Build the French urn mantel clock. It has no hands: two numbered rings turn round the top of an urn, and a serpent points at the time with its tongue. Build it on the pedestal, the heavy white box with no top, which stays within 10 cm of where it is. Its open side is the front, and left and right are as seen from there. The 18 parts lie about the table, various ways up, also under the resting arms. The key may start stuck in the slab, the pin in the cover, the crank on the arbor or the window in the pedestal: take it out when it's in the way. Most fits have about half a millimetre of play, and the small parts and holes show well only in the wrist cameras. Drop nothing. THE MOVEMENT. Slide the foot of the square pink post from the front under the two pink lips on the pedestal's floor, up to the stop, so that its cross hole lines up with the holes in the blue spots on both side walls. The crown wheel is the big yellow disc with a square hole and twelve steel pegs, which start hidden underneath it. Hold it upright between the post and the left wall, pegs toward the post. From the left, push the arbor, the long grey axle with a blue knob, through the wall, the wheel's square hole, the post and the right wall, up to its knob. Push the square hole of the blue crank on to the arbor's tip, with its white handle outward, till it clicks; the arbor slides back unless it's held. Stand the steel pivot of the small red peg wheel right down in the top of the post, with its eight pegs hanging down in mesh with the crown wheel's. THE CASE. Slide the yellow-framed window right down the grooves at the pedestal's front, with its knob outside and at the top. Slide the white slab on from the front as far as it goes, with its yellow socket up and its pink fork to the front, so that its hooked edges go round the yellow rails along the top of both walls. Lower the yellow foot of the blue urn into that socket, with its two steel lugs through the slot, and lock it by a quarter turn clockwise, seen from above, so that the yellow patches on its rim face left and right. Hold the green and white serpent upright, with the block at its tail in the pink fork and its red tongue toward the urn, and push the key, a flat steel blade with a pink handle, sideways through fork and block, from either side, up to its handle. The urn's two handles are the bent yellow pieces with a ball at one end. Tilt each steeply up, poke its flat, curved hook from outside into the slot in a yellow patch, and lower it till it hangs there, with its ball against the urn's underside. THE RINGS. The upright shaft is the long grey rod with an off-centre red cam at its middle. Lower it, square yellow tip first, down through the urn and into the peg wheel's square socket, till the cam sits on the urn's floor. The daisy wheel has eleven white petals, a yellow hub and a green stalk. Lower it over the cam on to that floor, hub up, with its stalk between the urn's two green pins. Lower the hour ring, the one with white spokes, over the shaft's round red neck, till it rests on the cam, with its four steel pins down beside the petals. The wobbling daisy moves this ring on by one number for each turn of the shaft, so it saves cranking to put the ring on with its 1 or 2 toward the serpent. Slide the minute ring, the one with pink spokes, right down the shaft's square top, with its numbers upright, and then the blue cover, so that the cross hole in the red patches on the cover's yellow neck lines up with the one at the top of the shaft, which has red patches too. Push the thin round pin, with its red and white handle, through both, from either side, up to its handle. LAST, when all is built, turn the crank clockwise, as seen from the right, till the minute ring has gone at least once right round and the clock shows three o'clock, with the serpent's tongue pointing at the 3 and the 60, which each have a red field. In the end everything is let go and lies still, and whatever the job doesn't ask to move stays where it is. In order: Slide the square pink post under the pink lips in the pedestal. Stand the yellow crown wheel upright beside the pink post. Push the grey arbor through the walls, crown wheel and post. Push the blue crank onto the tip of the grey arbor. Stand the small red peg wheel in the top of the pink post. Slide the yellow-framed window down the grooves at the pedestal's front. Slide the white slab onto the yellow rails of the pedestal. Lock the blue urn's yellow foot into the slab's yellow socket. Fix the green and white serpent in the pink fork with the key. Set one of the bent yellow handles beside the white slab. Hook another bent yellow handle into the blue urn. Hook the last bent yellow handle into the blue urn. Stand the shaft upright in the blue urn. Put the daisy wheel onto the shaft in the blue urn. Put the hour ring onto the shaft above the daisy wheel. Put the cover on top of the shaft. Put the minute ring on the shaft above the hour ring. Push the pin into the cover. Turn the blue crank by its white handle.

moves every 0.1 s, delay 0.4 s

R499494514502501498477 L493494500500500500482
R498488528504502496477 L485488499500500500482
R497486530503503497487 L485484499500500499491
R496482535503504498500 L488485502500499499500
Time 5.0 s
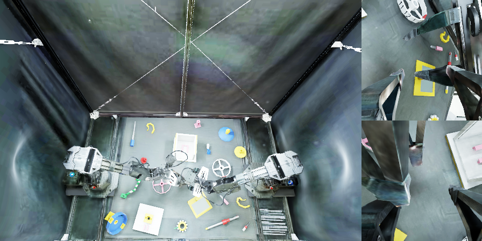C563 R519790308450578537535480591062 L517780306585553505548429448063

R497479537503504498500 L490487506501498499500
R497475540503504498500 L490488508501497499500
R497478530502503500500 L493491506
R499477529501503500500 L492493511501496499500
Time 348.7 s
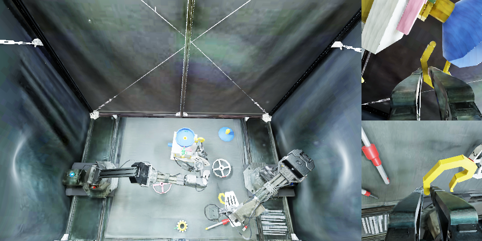C563 R571786274508596528481474595008 L533768354493513599445417507008

L503494500499501493493
L502495500500500497493
L501496499
L501496499
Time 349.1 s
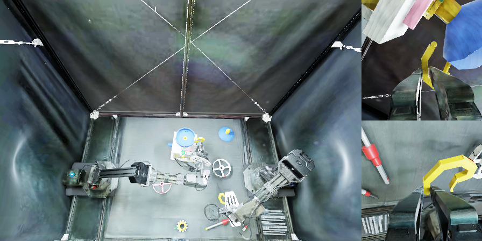C563 R571786274508596528481474595008 L533767354494515599436424508007

L502497499
L502497499
L502498498
L502498498
L501499498
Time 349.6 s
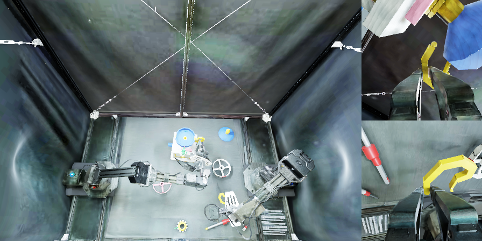C563 R571786274508596528481474595008 L534767354495516599433427508007

L502499499
hold
hold
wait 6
L500501499
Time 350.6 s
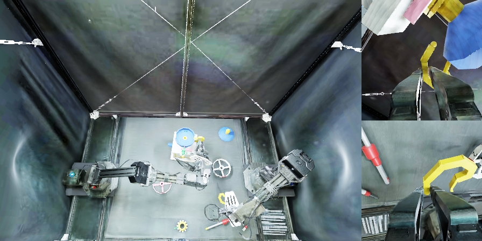C563 R571786274508596528481474595008 L534766354494516599432427508007

L500501500501500502493
L500502499
L500502501501500502493
L500501500501500502493
L499502500501499503493
L499503500501499503493
L499502500
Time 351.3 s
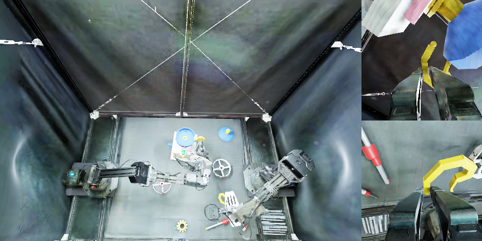C563 R571786274508596528481474595008 L534766354495515599433426508007

L499503499501499502493
L499503500501499502493
L499503500501499503493
L499504501501499503493
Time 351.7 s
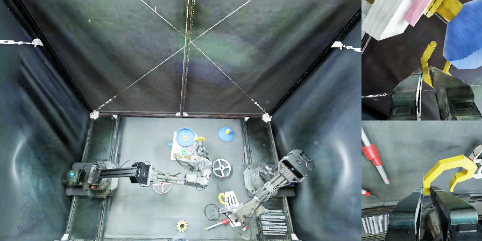C563 R571786274508596528481474595008 L534767354494514599436424506007

L499504500
L499503500
L499502500
L499503500
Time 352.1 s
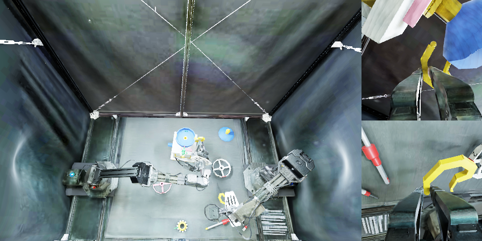C563 R571786274508596528481474595008 L534767355493512599438422505007

L499502500
L498503501
L499503500
L499502500
L499503500
L499502500
L499502500
L499502500
L500503500
L499502500
L500501500499500497493
L501500500499500495493
L501499499499500493493
L502498499498500492493
L502497499498500491493
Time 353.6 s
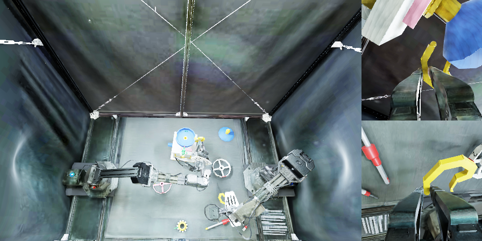C563 R571786274508596528481474595008 L534767355493511599438421504007

L502495499498500490494
L502496499498500490494
L502495499497500490494
L501496499497500493494
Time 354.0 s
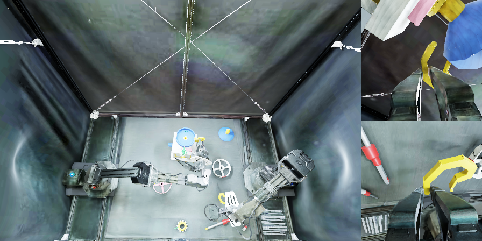C563 R571786274508596528481474595008 L534767355493511599433426504007

L501496500498500496494
L499495500498500497494
L498496501
L497496500499499498494
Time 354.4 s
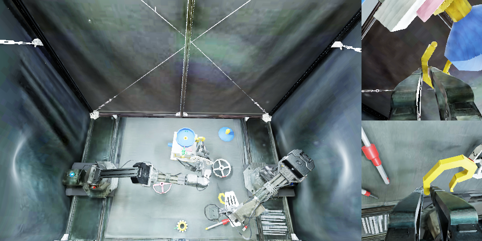C563 R571786274508596528481474595008 L535767355495512599427432505007

L497497500
L497497500499500500494
L497498500
L497498500499499500494
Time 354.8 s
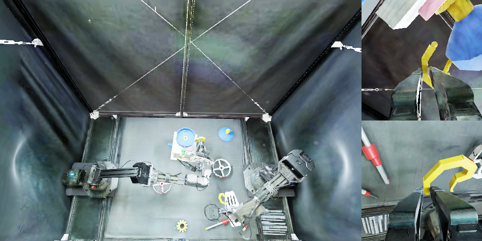C563 R571786274508596528481474595008 L536767355495513599426432505007

L497498501499499501494
L497498500
L497498500499499502494
L496498501
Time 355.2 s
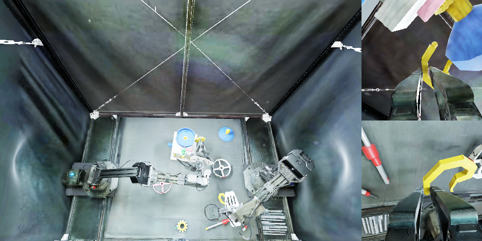C563 R571786274508596528481474595008 L535767355496513599427432505007

L496499501499499502494
L497498501499500502494
L497499500499500503494
L498498500
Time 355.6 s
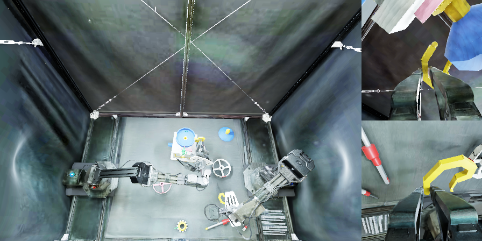C563 R571786274508596528481474595008 L535767355495512599429430505007

L498497501
L499497500
L499497500
L498497501
